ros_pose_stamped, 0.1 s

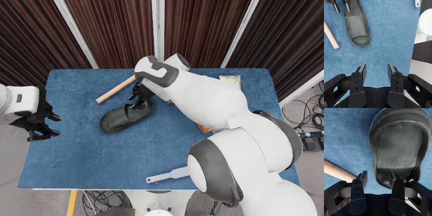R 571 158 58, -22 65 -72, -95 -31 0, 40. L 370 353 289, 4 -20 -98, -98 -21 0, 40. Camera 199 -8 883, 39 3 -92, 6 -100 -1
right_pose: {position: {x: 0.5713, y: 0.1578, z: 0.0579}, orientation: {x: -0.752, y: 0.545, z: 0.302, w: 0.216}}
right_gripper: {position: 0.0403}
left_pose: {position: {x: 0.3702, y: 0.3526, z: 0.2888}, orientation: {x: 0.774, y: -0.624, z: 0.081, w: 0.066}}
left_gripper: {position: 0.0398}

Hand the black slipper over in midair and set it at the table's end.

right_pose: {position: {x: 0.5720, y: 0.1651, z: 0.0506}, orientation: {x: -0.751, y: 0.545, z: 0.302, w: 0.219}}
left_pose: {position: {x: 0.3701, y: 0.3526, z: 0.2887}, orientation: {x: 0.774, y: -0.624, z: 0.081, w: 0.066}}
